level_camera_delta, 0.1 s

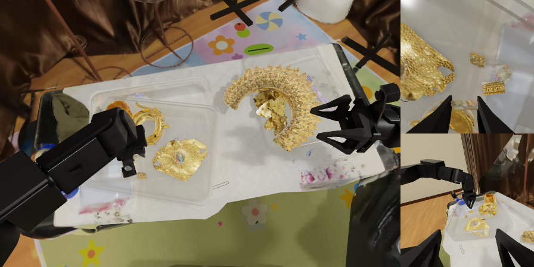R 220 477 244, -100 -4 6, 5 20 98, 65. L -220 657 249, 9 99 -11, -96 5 -28, 29. Base. Camera 735, -6 90 43, 100 6 0

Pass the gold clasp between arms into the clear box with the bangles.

R500500500500500500501 L501500501500500500486 B500500500
